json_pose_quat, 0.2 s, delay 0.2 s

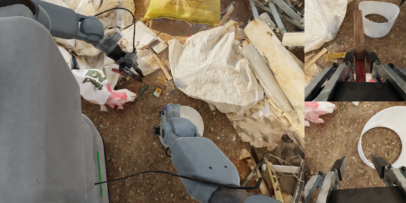R 306 132 156, -2 39 -92, 98 -17 -9, 55. L 263 383 192, 56 -41 -72, -59 -81 0, 23. Camera 196 -173 1008, 10 46 -88, 98 -21 0
{"right": {"position": [0.306, 0.132, 0.156], "rotation": [0.160, -0.754, -0.626, -0.118], "gripper": 0.055}, "left": {"position": [0.263, 0.383, 0.192], "rotation": [0.115, 0.882, -0.286, 0.357], "gripper": 0.023}}

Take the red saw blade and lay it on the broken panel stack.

{"right": {"position": [0.317, 0.151, 0.137], "rotation": [0.182, -0.799, -0.556, -0.139]}, "left": {"position": [0.264, 0.452, 0.192], "rotation": [0.055, 0.916, -0.145, 0.370], "gripper": 0.000}}
